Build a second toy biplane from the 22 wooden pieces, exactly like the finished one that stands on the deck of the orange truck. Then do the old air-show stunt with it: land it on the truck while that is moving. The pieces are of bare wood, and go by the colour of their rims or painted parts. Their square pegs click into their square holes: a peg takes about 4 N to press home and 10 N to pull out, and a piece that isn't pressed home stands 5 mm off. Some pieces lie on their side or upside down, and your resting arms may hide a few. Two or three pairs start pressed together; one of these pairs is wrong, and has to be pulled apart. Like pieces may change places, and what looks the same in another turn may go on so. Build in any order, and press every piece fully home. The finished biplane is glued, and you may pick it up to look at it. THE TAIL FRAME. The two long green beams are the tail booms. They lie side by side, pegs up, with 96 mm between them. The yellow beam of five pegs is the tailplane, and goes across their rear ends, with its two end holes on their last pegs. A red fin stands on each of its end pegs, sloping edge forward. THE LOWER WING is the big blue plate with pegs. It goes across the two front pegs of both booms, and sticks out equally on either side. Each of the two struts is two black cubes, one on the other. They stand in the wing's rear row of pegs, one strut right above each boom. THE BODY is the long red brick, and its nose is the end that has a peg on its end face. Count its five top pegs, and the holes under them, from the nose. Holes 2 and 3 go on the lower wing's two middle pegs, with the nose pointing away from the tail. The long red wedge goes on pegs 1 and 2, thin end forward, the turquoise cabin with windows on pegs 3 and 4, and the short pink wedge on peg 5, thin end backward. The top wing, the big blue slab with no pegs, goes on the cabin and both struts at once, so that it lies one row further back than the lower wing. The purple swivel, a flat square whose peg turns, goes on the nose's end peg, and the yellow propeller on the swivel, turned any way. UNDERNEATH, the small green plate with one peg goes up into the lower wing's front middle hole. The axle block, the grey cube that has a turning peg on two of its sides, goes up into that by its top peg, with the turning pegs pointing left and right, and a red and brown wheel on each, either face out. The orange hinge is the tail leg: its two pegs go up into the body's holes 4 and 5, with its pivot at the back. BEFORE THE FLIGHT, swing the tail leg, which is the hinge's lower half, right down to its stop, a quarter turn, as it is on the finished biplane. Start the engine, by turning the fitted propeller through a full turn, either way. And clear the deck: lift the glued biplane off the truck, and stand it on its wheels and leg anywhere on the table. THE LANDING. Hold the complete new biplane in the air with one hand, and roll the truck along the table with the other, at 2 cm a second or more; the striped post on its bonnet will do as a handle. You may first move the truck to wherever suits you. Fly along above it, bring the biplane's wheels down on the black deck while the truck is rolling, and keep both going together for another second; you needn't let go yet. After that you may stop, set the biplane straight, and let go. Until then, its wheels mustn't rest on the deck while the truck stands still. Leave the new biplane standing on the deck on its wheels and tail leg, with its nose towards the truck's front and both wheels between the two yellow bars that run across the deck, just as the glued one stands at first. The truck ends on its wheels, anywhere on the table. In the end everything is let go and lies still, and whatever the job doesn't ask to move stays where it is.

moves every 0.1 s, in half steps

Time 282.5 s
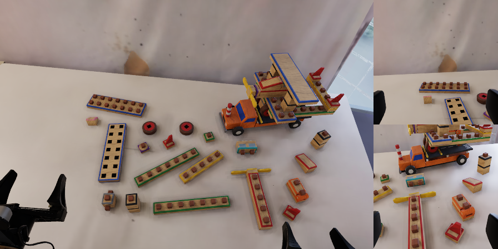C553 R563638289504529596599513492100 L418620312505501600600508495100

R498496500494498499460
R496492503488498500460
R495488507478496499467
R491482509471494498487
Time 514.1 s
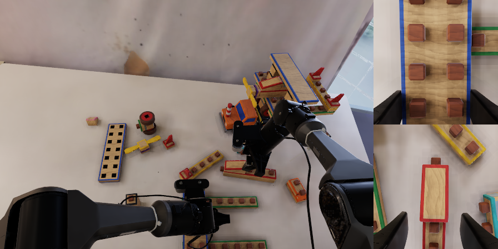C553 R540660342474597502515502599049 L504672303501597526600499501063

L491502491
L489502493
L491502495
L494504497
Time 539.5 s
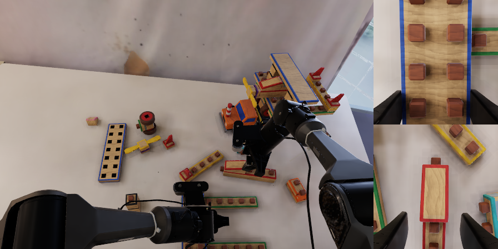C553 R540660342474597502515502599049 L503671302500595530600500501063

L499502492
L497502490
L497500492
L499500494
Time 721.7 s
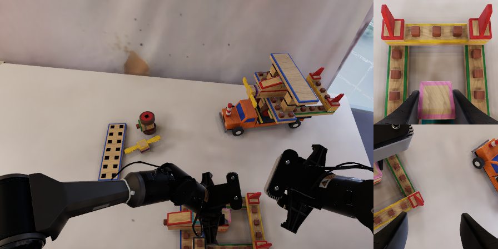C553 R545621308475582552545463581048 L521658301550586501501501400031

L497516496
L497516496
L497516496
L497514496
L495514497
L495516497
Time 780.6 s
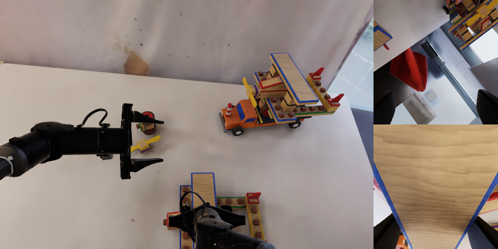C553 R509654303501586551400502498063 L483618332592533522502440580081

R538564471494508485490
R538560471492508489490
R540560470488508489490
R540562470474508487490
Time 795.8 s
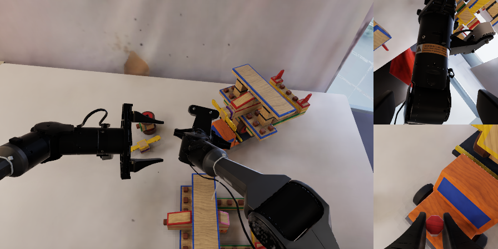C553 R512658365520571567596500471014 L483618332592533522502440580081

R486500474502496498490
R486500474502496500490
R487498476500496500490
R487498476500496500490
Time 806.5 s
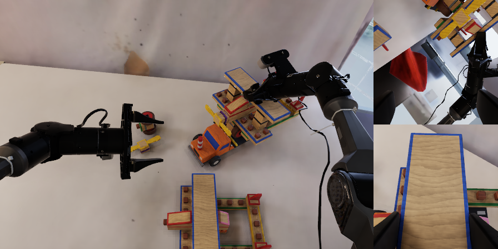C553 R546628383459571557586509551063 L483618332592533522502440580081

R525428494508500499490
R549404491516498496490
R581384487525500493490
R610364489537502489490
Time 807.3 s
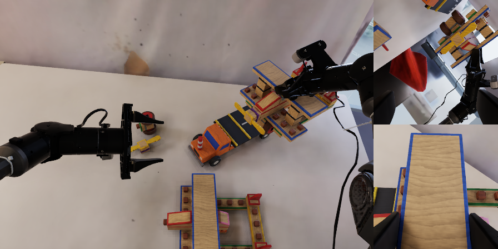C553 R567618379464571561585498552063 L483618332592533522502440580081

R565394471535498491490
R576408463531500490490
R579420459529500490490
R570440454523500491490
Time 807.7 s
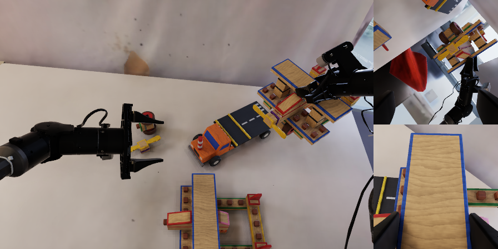C553 R580615373466569564585492553063 L483618332592533522502440580081

R562454449519500493490
R551464447516500496490
R541474446512500498490
R533480445510500501490
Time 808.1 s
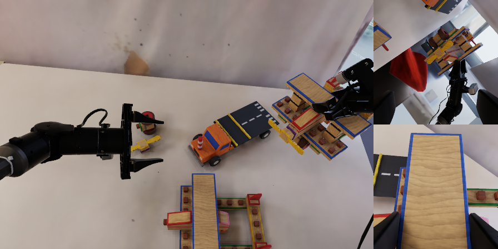C553 R589620365467570563585492553063 L483618332592533522502440580081

R529486444508500501490
R520490443508500503490
R514494442507500505490
R510498442507500507490
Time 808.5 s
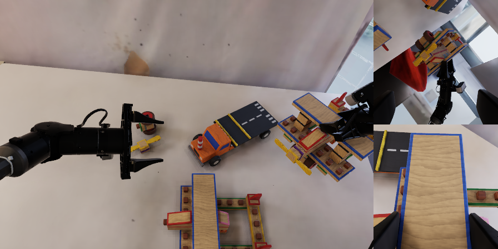C553 R593628354465573559585498553063 L483618332592533522502440580081

R503478465511500505490
R499480464511500505490
R496486458509500507490
R497498448507502509490
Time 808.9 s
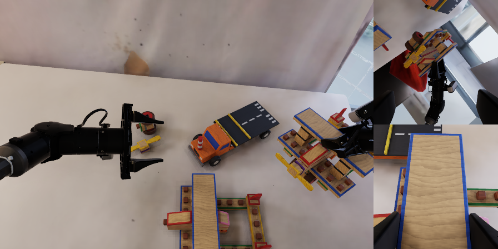C553 R594636345462573556585504552063 L483618332592533522502440580081

R499488466509502505490
R500488472511502505490
R499486476513502504490
R497486476513502504490
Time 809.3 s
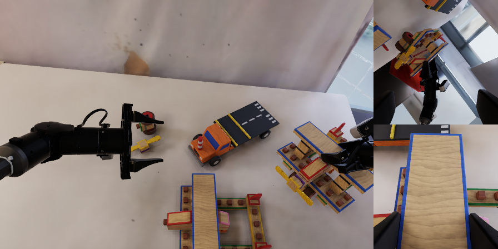C553 R594641338460574555586508551063 L483618332592533522502440580081

R495486478511502505490
R497476490510502503490
R496472499512502502490
R497474505512502502490
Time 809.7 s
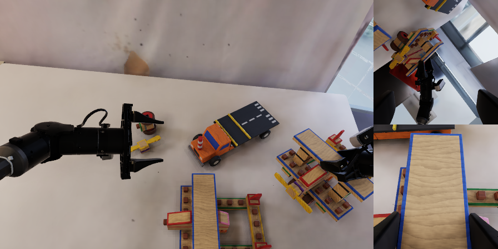C553 R594645335460573554586510551063 L483618332592533522502440580081

R497478505512502502490
R497484505512500500490
R497488505510500501490
R497494506508500501490
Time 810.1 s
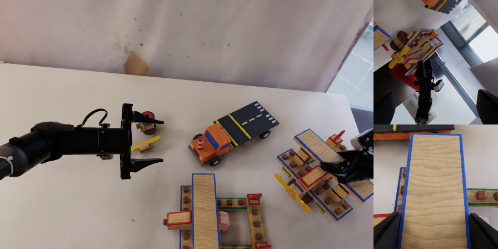C553 R594645334459572556586509551063 L483618332592533522502440580081

R499498506508502501490
R499496504508502501490
R497496505506500501490
R497494506506500501490
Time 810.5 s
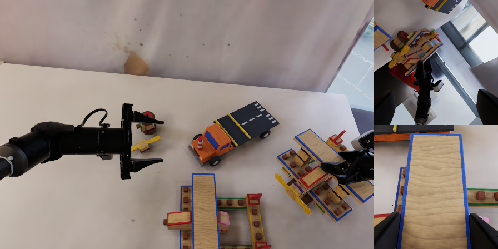C553 R594645334459571557586509550063 L483618332592533522502440580081

R497494506
R497494506
R497494506
R497496506
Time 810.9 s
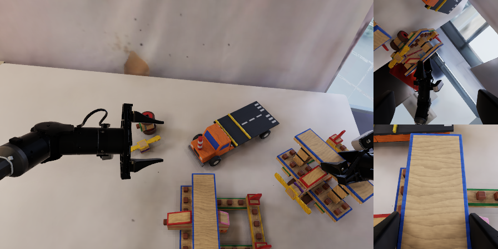C553 R594645334459571557586509550063 L483618332592533522502440580081

R497496505
R497496505
R498496502
R498496502
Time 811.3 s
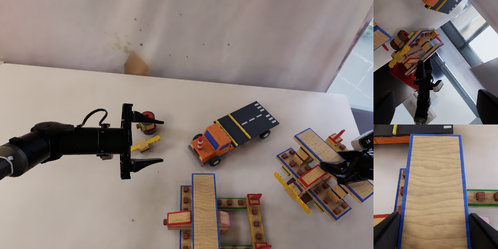C553 R594645334459570558586508550063 L483618332592533522502440580081

R498496502
R502500500500500498514 L504506497501504506492
R503504495498500498507 L507512495502508514492
R508492487496500501506 L507520495503514522500
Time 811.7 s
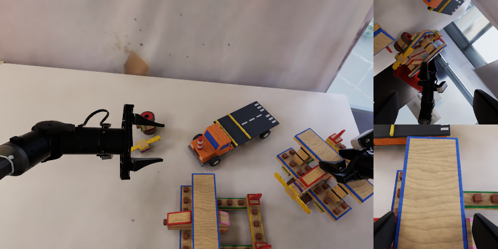C553 R594644335460570560587507550071 L484619332591536520507439579074

R512482470494498501500 L509526495502518528500
R520468455494498503500 L506532497505518536500
R527462444492498501500 L502536500505518540500
R520476453490500503500 L497536508510516543500
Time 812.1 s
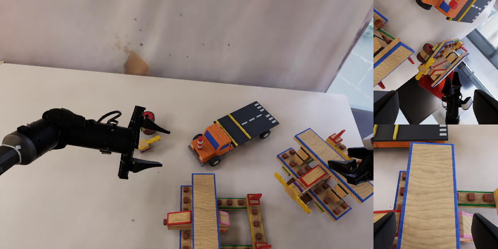C553 R597638332460569561586505551071 L484624331584553511527440576073

R509492464490500503500 L492534515510516545500
R502506473490500503500 L487530524514512546500
R501510478490500503500 L482528531516510546500
R501510478490500503500 L479528537518506544500
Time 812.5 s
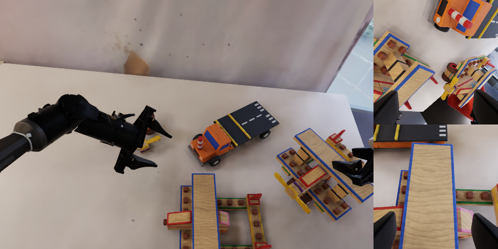C553 R598637331460569561586505550071 L482630333570571508548445568073

R501510478488500504500 L476526544520504544500
R502508482490500501500 L472526548520502544500
R500506488 L471524552522502545500
R499502496 L469524557522500545500
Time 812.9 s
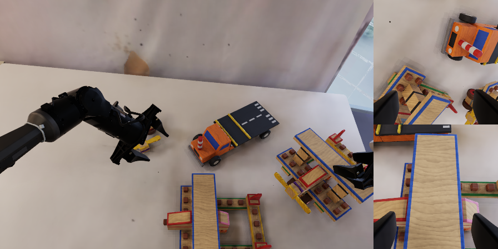C553 R598638329460571558586508550071 L478635340550585513564453561073

L468524559524498545500
L466522561524498543500
L468522563526498543500
L469520565526498541500
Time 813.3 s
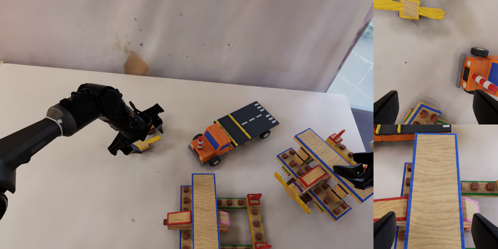C553 R598638328460571558586508550071 L472640348528593523575464556073

L470520565528498541500
L472518564528500541500
L474516564530500540500
L478516564530502540500
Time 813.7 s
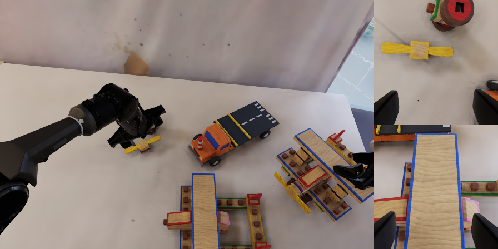C553 R598638328460571558586508550071 L467646357505594534582477552073

L482516563530504540500
L488514562531508538500
L494510561533510536500
L504504562535512534500
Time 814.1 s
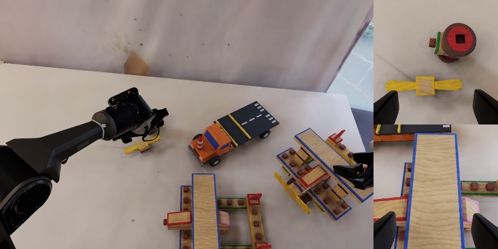C553 R598638328460571558586508550071 L464650365486587547589490545073

L513502563535514534500
L514496546525510521500
L518494542522510515500
L519492538522510513500
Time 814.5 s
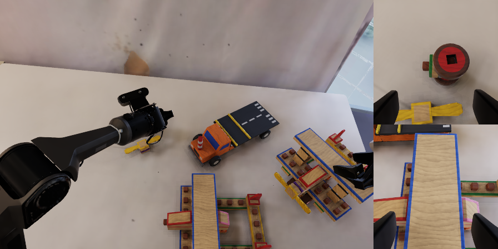C553 R598638328460571558586508550071 L464652371478579557592497539073

L521492535522512511500
L518496532517510508500
L514498526512506502500
L509500523508504501500
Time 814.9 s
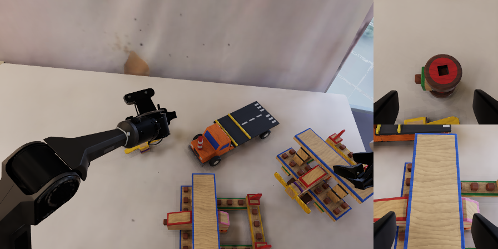C553 R598638328460571558586508550071 L465653376476573564594501534073

L507498523508504499500
L507498523508504499500
L507498523508502499500
L505496520506502499500
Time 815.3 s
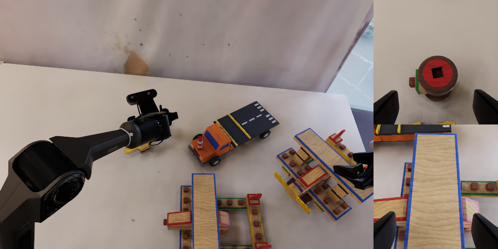C553 R598638328460571558586508550071 L466655377477572565595501532073

L502492516506500499500
L502488512506500497500
L503488510506500497500
L501488510
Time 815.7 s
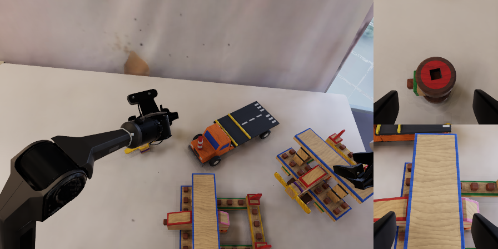C553 R598638328460571558586508550071 L467655378477571566595501532073

L501488510
L501490508
L503492506
L503494504
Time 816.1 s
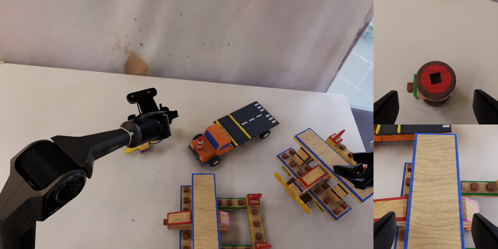C553 R598638328460571558586508550071 L467654379477570567595500533073

L502496502
hold
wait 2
L495512511500498500500
L491524523500494500500
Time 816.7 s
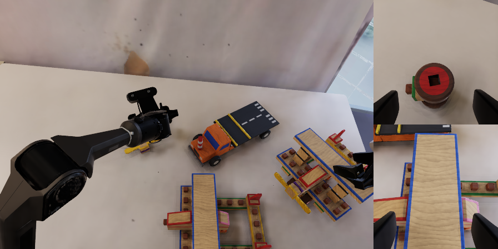C553 R598638328460571558586508550071 L467654380477570567594499533073

L491524521
L491528521
L493526519
L493524519
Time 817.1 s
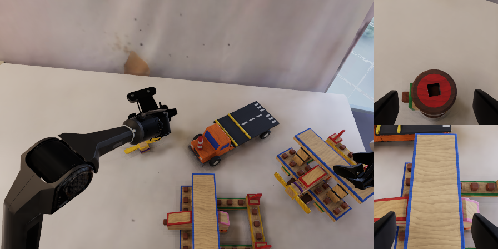C553 R598638328460571558586508550071 L465658384476570567594499535073

L492522517
L494518513
L496518513
L496516513
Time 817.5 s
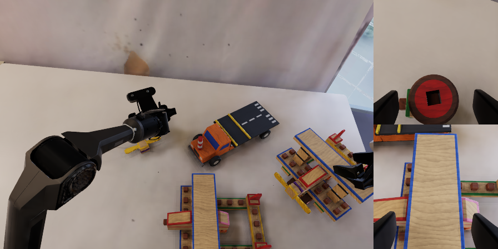C553 R598638328460571558586508550071 L465660386476570567594499535073

L496518513
L495516511
L497512506
L498508502
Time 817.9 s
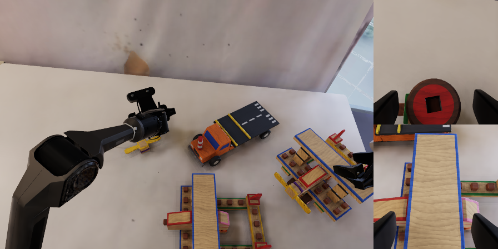C553 R598638328460571558586508550071 L464662388476570567594499535073

L498506500
L498506500
L498506500
L500504500
hold
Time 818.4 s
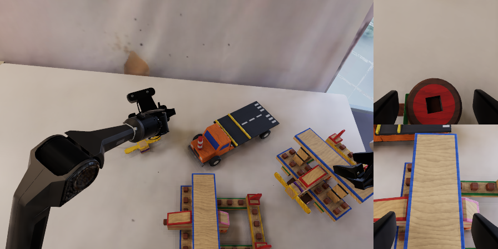C553 R598638328460571558586508550071 L464663388476570567594499535073

hold
hold
L500500500500500500460
L500500500500500500460
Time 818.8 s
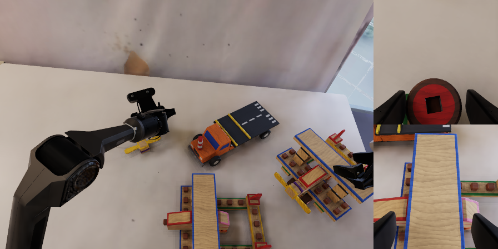C553 R598638328460571558586508550071 L464663388476570567594499535055

L500500500500500500460
L500500500500500500460
L498480498500500500460
L496460499498500500460
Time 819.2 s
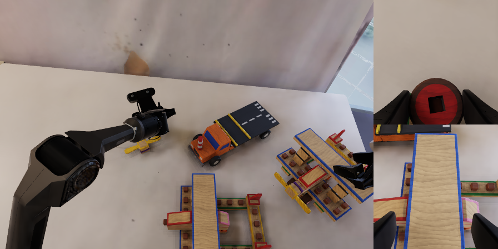C553 R598638328460571558586508550071 L464663388476571567594499534051

L478452503491504505490
L461444507485506508490
L445452512477510509490
L437462513471516510490
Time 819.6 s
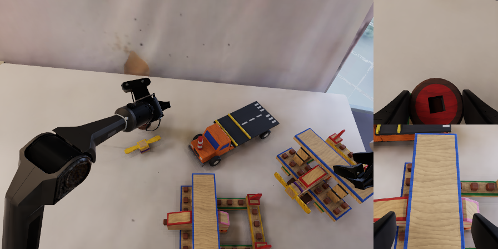C553 R598638328460571558586508550071 L459657390476575561595506530051

L439470512469522508490
L445472512468528504490
L453470512472534500490
L459470512475538497490
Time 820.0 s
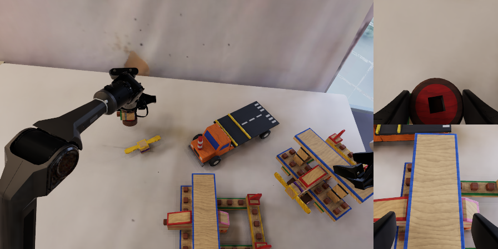C553 R598638328460571558586508550071 L449654393482585550598512515051

L465474511479544497490
L467476509483546494490
L471482506485548492490
L474484504487548492490
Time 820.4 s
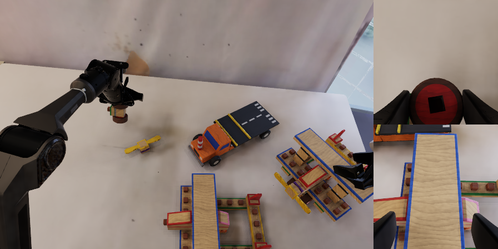C553 R598638328460571558586508550071 L442652395495590543599510490051

L478490501490550489490
L480496501492550489490
L482504498494550487490
L484506498496550486490
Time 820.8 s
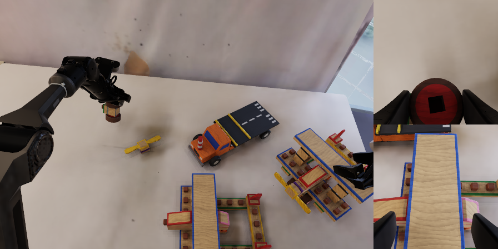C553 R598638328460571558586508550071 L437652395512592537593502464051

L483510496500550484490
L485512496502550482490
L483512494507548481490
L485514492509546479490
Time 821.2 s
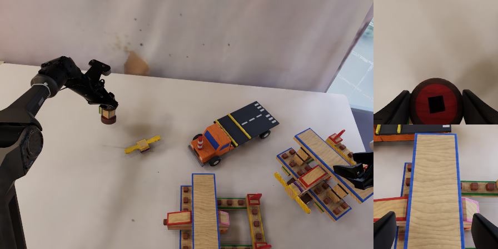C553 R598638328460571558586508550071 L432655395529590532581495442051

L483512494515544478490
L483512494517544477490
L481510496523542477490
L480506501527538476490
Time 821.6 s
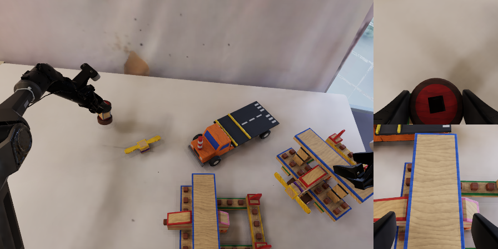C553 R598638328460571558586508550071 L427657395546582533565494425051

L480504503529532478490
L482504504528526482490
L492500501520518487490
L502504500513512490490
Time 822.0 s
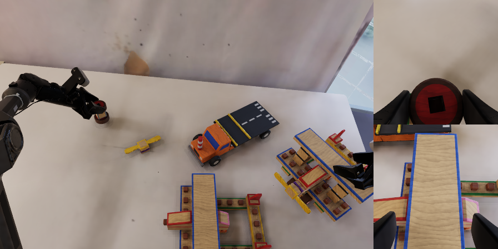C553 R598638328460571558586508550071 L422659396556574537555501416051

L508508499505506491490
L510512499503504492490
L508512497501502494490
L506512497503502494490
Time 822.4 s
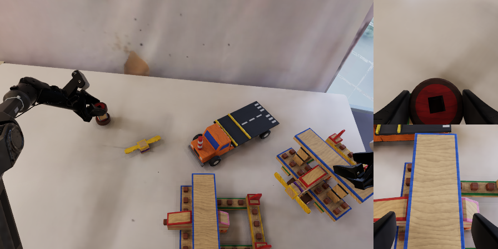C553 R598638328460571558586508550071 L423662396558573537553501415051

L504512499503500494490
L502508502503500495490
L503504504
L504502501
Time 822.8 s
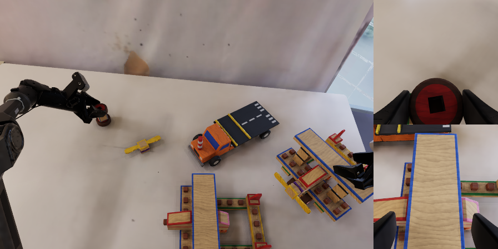C553 R598638328460571558586508550071 L423663396559572537553501415051

L504502501
L504502501
L504502501
L504502501
L504502499
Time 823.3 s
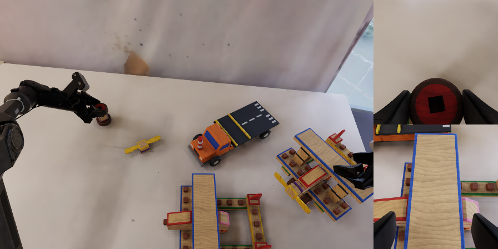C553 R598638328460571558586508550071 L423663396559571538553501415051

hold
hold
hold
hold
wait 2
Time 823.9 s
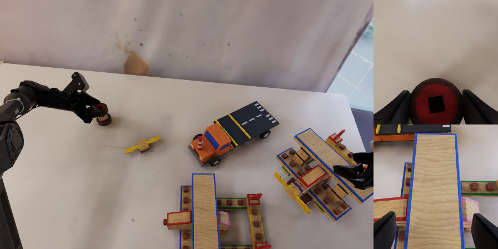C553 R598638328460571558586508550071 L423663396559571538553501415051

R483494510496498499500 L502500500500500500519
R465488521490498497500 L500500500500500500519
R444478532483498494500 L491490493500500500516
R432472536481500495500 L483478490
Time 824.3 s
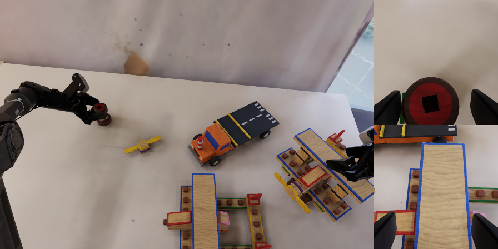C553 R592635332460575553586509551071 L423664395560571538554500416069

R443474528483502494500 L482474488
R443472526487504494500 L476464485
R439470527487504492500 L469456482
R431464530489506491500 L467452478
